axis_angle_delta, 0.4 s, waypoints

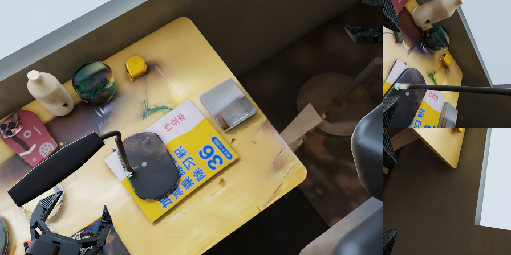R 380 -441 163, 76 31 -57, 37 -93 -1, 95. L 360 327 153, 62 -66 -42, -77 -62 -14, 95. Camera 137 202 954, 26 -18 -95, -56 -83 0

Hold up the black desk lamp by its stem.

left position: -0.5 -9.4 5.0; rotation: -0.84 -0.54 0.11 24.5
